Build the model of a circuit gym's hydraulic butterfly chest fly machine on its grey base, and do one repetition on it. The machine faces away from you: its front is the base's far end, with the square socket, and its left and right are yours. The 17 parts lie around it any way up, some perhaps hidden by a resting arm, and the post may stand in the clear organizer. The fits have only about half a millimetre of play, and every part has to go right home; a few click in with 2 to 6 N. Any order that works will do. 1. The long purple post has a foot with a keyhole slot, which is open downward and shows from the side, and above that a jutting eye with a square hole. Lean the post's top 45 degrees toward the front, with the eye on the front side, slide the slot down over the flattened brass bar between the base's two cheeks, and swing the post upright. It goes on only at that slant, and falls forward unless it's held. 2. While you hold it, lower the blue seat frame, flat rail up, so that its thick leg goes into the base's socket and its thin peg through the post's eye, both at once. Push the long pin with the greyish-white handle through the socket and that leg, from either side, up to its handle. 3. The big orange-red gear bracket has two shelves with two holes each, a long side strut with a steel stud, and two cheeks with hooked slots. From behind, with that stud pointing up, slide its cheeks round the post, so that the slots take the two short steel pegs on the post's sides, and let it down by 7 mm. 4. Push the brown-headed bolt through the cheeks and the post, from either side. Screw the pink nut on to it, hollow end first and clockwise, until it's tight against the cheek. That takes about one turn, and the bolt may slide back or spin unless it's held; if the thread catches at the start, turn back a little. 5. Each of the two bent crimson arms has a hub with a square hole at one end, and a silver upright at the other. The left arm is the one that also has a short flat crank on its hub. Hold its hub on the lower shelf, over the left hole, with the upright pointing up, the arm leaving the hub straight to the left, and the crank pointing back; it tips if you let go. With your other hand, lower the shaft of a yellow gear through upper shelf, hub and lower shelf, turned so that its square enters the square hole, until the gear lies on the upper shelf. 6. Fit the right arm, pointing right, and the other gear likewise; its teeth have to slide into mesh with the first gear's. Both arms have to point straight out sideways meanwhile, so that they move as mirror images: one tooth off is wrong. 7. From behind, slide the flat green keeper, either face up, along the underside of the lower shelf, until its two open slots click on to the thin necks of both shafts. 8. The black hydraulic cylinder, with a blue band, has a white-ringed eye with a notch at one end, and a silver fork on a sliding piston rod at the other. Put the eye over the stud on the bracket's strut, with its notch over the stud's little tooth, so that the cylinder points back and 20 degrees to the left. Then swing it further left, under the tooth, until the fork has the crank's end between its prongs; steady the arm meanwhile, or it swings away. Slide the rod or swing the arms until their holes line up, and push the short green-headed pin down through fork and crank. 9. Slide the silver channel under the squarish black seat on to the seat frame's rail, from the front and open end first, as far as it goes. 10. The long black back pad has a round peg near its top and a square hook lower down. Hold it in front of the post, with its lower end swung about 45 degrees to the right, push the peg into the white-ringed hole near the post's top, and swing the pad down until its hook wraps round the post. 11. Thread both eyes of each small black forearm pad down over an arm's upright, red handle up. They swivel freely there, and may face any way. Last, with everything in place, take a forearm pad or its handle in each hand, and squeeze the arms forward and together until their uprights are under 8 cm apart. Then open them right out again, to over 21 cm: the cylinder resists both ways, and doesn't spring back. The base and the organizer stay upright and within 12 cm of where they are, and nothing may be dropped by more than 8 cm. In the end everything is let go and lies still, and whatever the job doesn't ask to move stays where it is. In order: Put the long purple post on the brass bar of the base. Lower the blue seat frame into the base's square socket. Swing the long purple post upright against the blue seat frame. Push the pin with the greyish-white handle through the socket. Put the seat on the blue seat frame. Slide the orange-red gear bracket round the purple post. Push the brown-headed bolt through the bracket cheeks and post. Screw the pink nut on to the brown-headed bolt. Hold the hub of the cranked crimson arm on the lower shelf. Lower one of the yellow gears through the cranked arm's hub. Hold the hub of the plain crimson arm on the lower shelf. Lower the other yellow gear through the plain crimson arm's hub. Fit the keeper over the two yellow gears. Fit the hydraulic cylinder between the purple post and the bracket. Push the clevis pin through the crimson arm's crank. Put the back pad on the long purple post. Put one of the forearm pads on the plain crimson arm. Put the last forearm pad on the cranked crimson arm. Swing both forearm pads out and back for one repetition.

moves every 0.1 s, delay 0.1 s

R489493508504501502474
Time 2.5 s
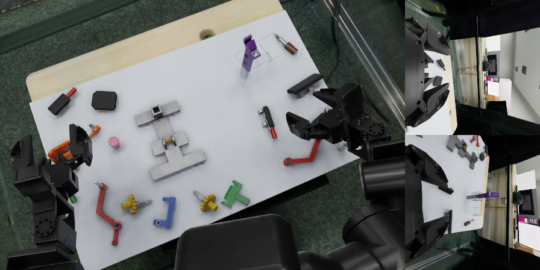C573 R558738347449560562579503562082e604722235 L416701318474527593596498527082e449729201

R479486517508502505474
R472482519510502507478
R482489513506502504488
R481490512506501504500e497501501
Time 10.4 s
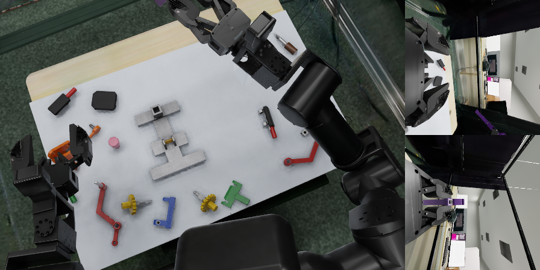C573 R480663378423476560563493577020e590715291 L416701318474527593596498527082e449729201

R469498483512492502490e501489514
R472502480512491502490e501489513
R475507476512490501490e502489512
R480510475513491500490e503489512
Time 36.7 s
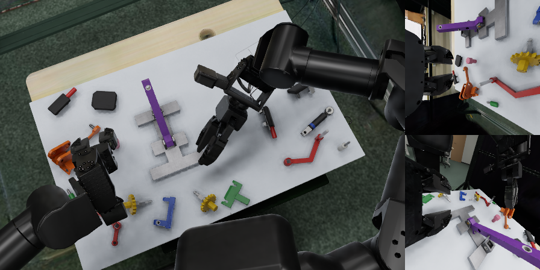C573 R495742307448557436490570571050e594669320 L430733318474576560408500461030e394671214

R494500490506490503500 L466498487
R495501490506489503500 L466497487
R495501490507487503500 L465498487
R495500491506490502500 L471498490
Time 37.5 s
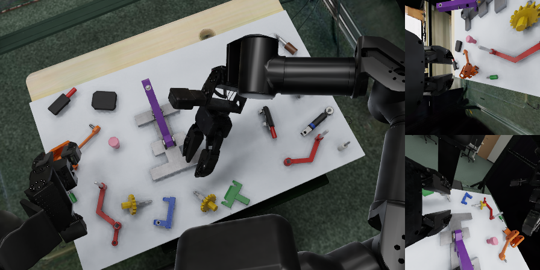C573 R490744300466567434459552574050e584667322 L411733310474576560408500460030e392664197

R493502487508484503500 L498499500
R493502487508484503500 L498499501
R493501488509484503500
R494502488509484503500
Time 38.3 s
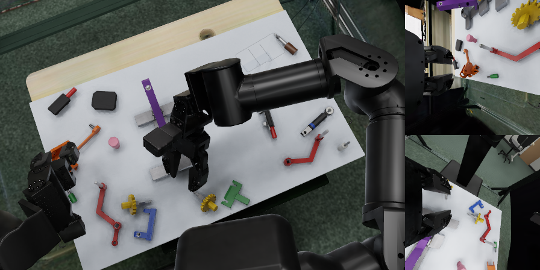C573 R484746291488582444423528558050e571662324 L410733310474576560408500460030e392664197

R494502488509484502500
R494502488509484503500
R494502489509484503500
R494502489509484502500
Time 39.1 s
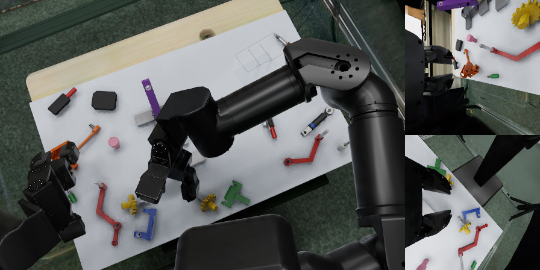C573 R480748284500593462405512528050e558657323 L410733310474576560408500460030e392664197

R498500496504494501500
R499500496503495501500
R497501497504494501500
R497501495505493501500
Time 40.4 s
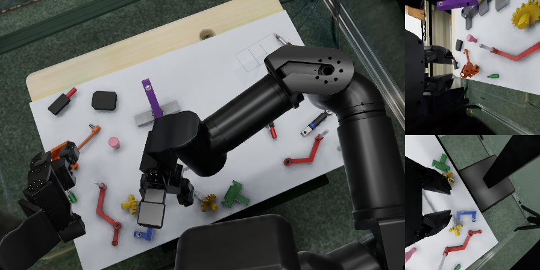C573 R478749280504597474401507511050e552655322 L410733310474576560408500460030e392664197

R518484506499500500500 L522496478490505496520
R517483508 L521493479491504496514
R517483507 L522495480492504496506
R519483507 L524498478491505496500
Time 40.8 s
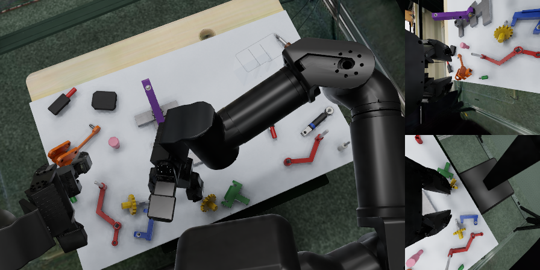C573 R484743283504596473401507512050e559652323 L418732302482584551406500466048e392662197

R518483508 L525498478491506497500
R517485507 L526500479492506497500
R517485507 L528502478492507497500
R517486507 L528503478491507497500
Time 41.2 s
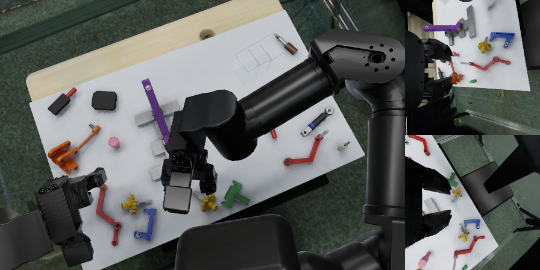C573 R492737286504596473401507512050e568648324 L429732293490591541404501473049e392662199

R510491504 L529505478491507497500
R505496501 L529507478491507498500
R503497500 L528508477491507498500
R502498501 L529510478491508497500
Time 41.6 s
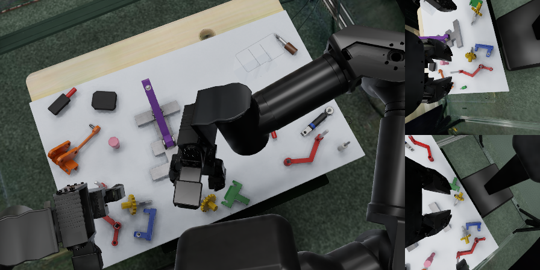C573 R496734288504596473401507512050e573646324 L440734284497595530402502483049e392663203

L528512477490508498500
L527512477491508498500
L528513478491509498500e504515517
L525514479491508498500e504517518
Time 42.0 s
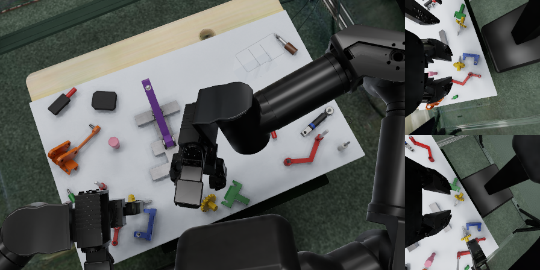C573 R496734288503596473401507512050e573645324 L451738276502598518400503494049e392665209

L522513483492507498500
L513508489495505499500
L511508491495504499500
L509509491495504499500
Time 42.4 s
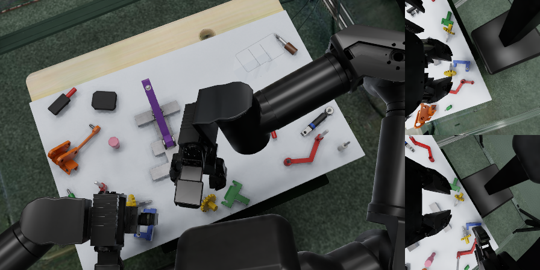C573 R496733288503596473401507512050e573645324 L459742271506599508400505502049e394670215

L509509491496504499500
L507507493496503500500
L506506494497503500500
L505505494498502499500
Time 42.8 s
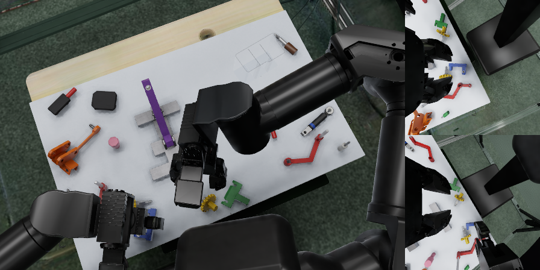C573 R496733288504596473401507511050e573645324 L462745268507600503400506507049e395672218

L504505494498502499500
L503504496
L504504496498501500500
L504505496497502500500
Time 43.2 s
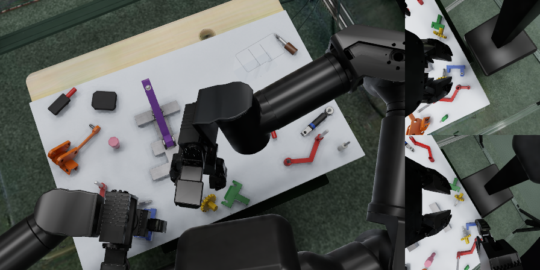C573 R496733288504596473401507511050e573645324 L464746267508600501401507510049e395673220

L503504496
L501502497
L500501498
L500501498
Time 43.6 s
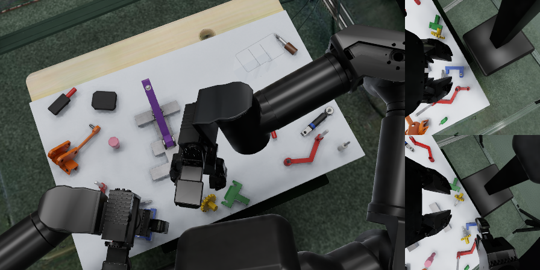C573 R496734288504596473401507511050e573645324 L465748266508600499401508511049e396674221

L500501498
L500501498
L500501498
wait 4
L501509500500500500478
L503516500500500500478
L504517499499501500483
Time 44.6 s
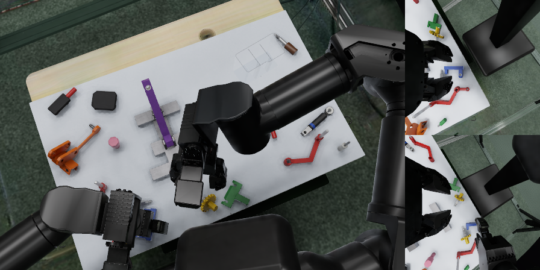C573 R496734288504596473401507511050e573645324 L465750266507600499401508511039e396674221

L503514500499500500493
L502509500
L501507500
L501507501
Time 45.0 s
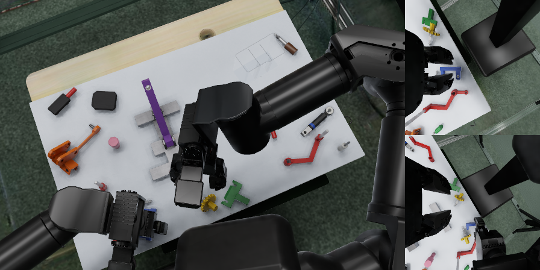C573 R496734288504596473401507511050e573645324 L466755266507600498401508511028e397677222

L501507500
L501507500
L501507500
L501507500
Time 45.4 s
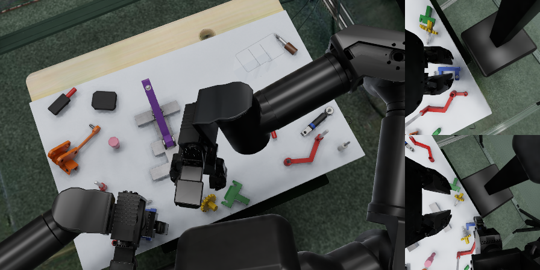C573 R496734288504596473401507511050e573645324 L466758266507600498401508511028e397678223

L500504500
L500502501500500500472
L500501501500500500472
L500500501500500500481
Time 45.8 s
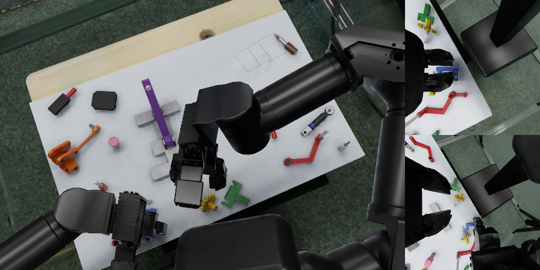C573 R496734288504596473401507511050e573645324 L466759266507600498401508511016e398679223

L500500500500500500487
L500500500500500500487
L500500500501500500487
hold
hold
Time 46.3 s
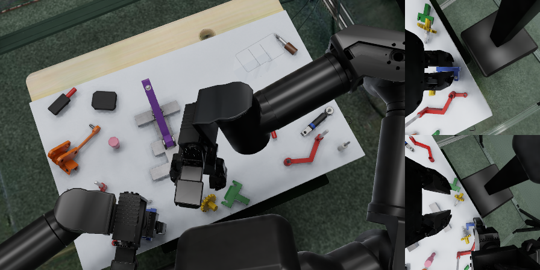C573 R496734288504596473401507511050e573645324 L466759266507600498401507511014e398679223

hold
hold
R485489507500497507486 L500482501
R471479515499494514486 L500465501
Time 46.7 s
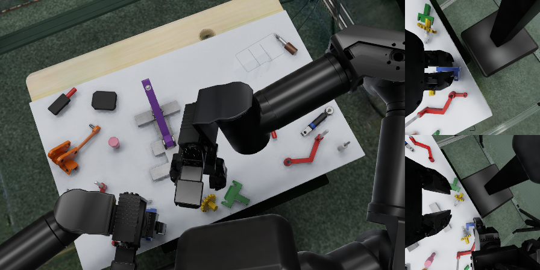C573 R495733288502596473401505510049e574645324 L466758265507600498401508511014e397678222

R466476519499495516490 L496467509503506497490
R470479517498495514500 L493477512504512495490
R477483513499496511500 L491484512503510496490
R476483515500497511500 L491483514504510495490
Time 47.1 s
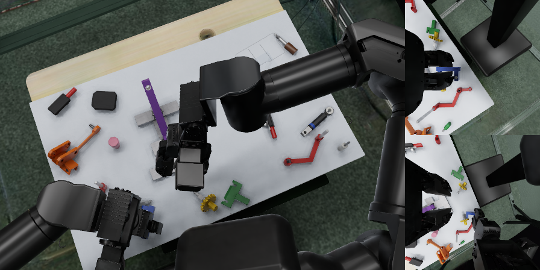C573 R484725293487595470401487502037e577646324 L466748266511599499403511520014e396674222

R473481515500496512500 L489482514505512495490
R476483514500497511500 L488484515505509496490
R476483513500496511500 L489484515505509496490
R473481514500495513500 L487482516506512495490
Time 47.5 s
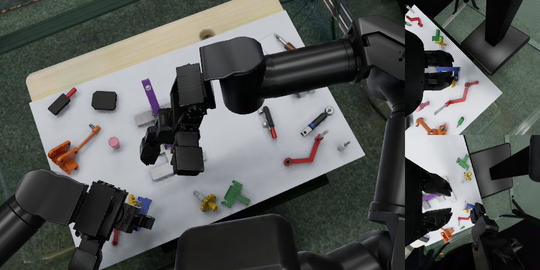C573 R474717299473591469405470495037e577647324 L462741271520598502409518538014e395670223

R476484514500497511500 L488483516505510496490
R477484514501497511500 L488484516505510496490
R473481515502496513500 L488483516506512495490
R477483514501497511500 L488484517506509496490
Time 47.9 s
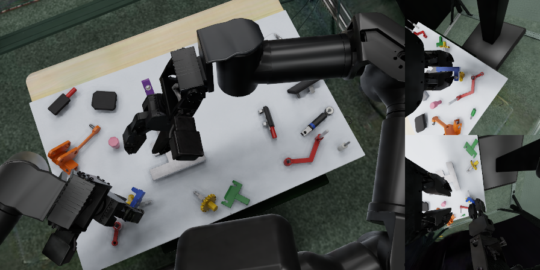C573 R464709304460585467412454488037e575649324 L457735276528596504419521554014e395669223

R477483513501497511500 L486483518507509497490
R473481515502497512500 L484482519509512497490
R477483514502497511500 L484483518508511498490
R477483514502497511500 L481479521509513497490e493482478
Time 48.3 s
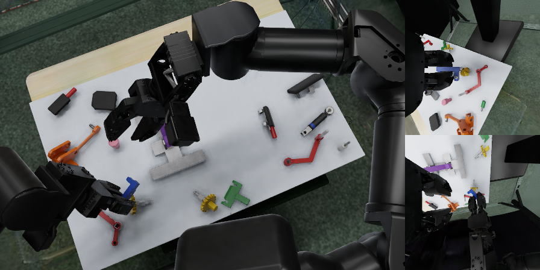C573 R454702309448578467422440482037e572651324 L453730281534594507428522565014e394664220

R474481515502497512500 L480477523511515495490e493477472
R481486511501499509500 L483483516509512497490e495481477
R491493507501500505500 L481485514509513498490e496488479
R494496504 L482484519509515496490
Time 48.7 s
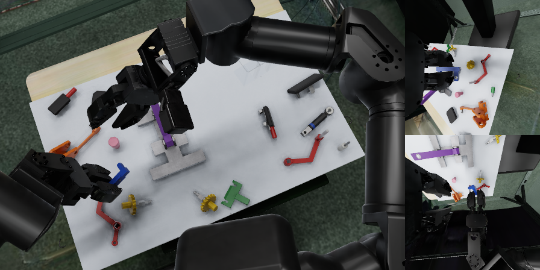C573 R446696313439571466431431478037e568652325 L447723289542590511441517579014e392659212

R496497502 L480484522510514496490
R498499501 L481485522511513496490
L483486521512513495490
L484487521512513495490
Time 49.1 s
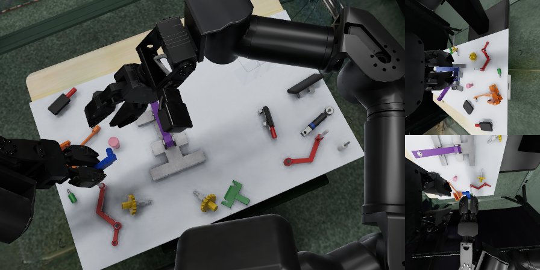C573 R445695313438571466432430478037e567652324 L441716297550585515462507592014e392658207

L485490519511513495490
L488492518511512496490
L493495512507507498490
L495496510506506498490
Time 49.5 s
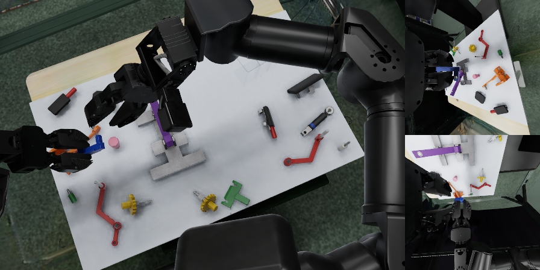C573 R445695313438571467432430478037e567652324 L436712304558579518479493597014e392660207

L496494511508507497490
L495496511508506497490
L497497508506505498490
L498497507505504499490
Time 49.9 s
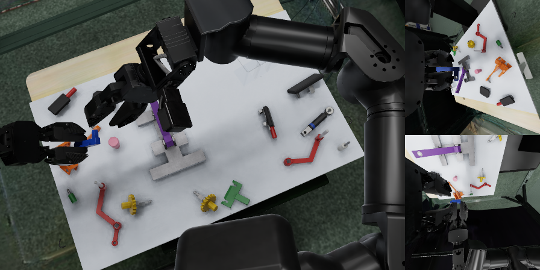C573 R445695313438571466432430478037e567652324 L434711308563575520488484598014e392661208

L499497507505505499490
L499497507505505498490
L499497507506504498490
L499498506505503499490
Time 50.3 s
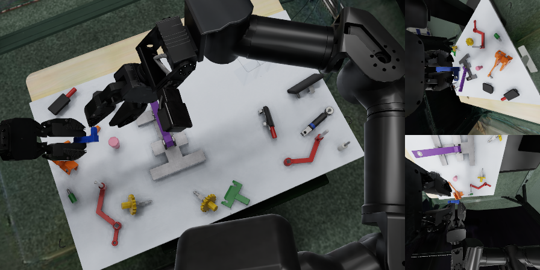C573 R445695313438571467432430478037e567652324 L433710310565573521493478597014e392662210

L499498505503502499490
L500497504502502499490
L500497503
L501498502
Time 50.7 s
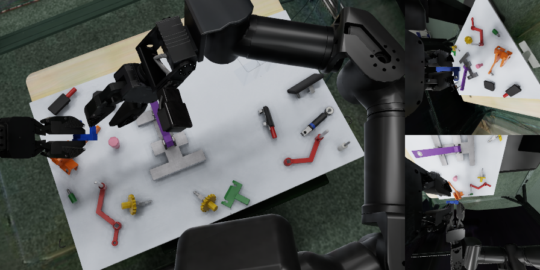C573 R445695313438571467432430478037e567652324 L433710312567571522497473596014e392663211

L501498501
L500498501
L500498501
L500498501
L500498502
L500498502
L501498501
L501498501
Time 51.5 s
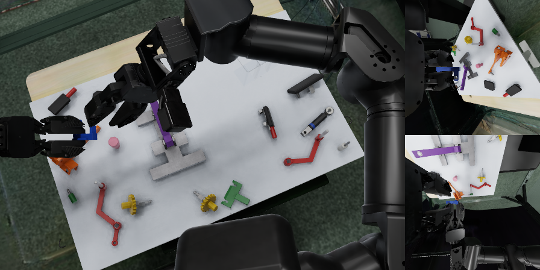C573 R445695313438571467432430478037e567652324 L433710312567571522497473596014e392664212

L501498501
L501498501
L501498501
R495506496500500500489 L501498501
R490511493500501500489
R490513492499500499492
R493512492
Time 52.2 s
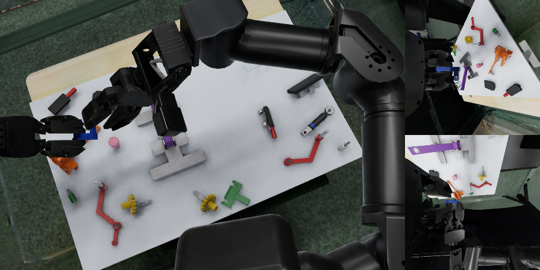C573 R442697312437571467432430478029e565653324 L433710312567571522497473596014e392664212

R496507497
R497506498
R496506498
R497507497
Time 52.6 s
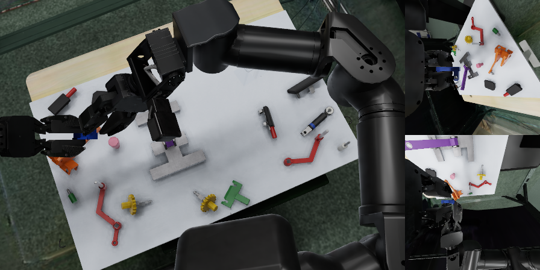C573 R440700310438571466432430478027e563654324 L433710312567571522497473596014e392664212

R499504499
R498503499
R497504499
R497506498
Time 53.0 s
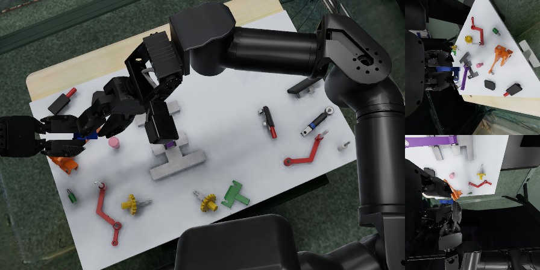C573 R438702309438571466432430478027e562655324 L433710312567571522497473596014e392664212

R498506499
R499503499500501500473
R500501500500501500473
R501501499500500500483
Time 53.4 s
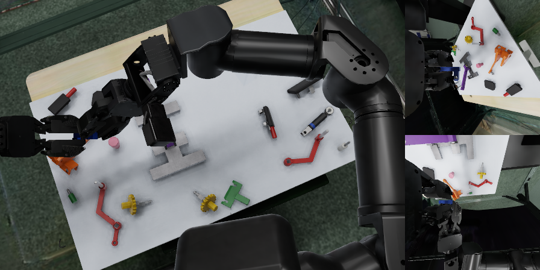C573 R437703309437571467432430479015e561655324 L433710312567571522497473596014e392664212

R500501499500500500490
R500501499500500499490
R501501499500499499490
hold
hold
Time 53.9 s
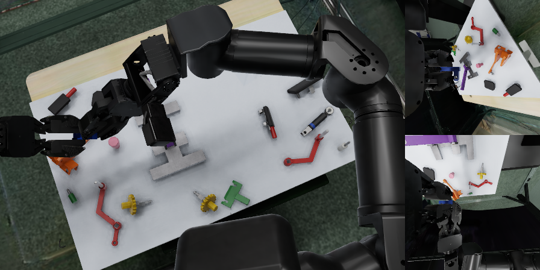C573 R437703309438571467432430479012e561655324 L433710312567571522497473596014e392664212

hold
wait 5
L500500500500500500514
L500500500500500500511
L500500500500500500508
